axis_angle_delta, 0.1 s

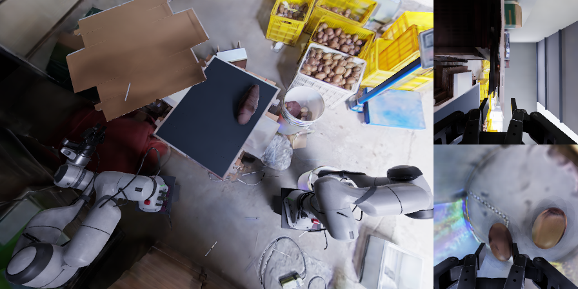R 100 -681 48, -4 27 -96, -40 -89 -23, 46. L 299 724 623, 94 -35 3, -3 0 100, 40. Camera 24 10 1466, 26 6 -96, 10 -99 -4

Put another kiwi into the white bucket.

right position: 0.0 0.0 2.0; rotation: 0.80 -0.26 0.53 0.1; gripper: 4.6
left position: 0.0 0.0 0.0; rotation: 0.76 0.49 -0.42 0.1; gripper: 4.0
